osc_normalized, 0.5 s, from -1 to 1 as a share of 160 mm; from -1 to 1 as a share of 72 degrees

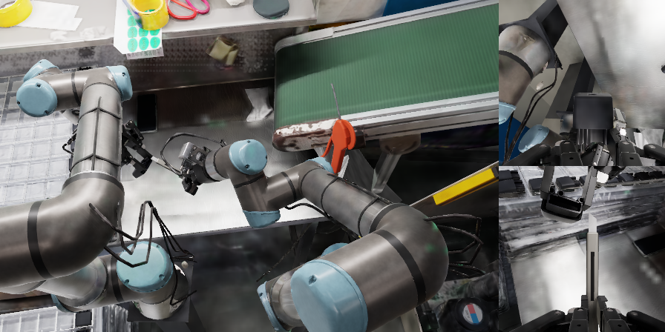R 266 164 176, 30 57 -76, 94 -31 14, 13. L 256 259 258, -35 -68 -64, 94 -28 -22, 36. Camera -324 -17 1190, 52 1 -85, 1 -100 0

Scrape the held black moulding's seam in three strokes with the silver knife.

[-0.024, 0.008, 0.008, 0.000, 0.000, 0.000, 0.99, 0.000, 0.000, 0.000, 0.000, 0.000, 0.000, 1.00]
